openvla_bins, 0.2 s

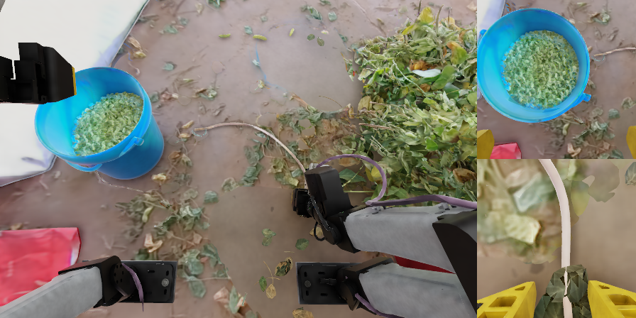R 193 107 625, 2 -6 100, 100 8 -1, 38. L -282 -101 297, 0 -12 99, 100 1 0, 94. Camera 648, 0 -35 -93

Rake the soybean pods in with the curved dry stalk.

129 132 131 125 129 128 104 128 128 128 128 128 128 255
